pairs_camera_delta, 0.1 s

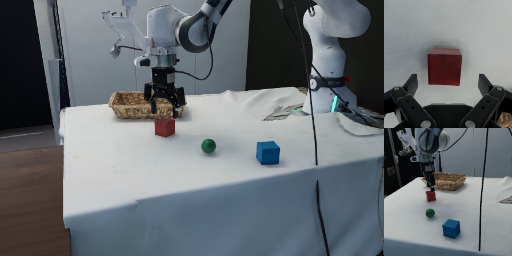R -91 -40 1115, 1 94 35, -84 -18 51, 87. Camera 411, 0 -94 -35

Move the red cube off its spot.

position x=-1 y=+35 z=+11 rotation rx=-0.2 ry=-1.5 rz=+0.0 grip=-4
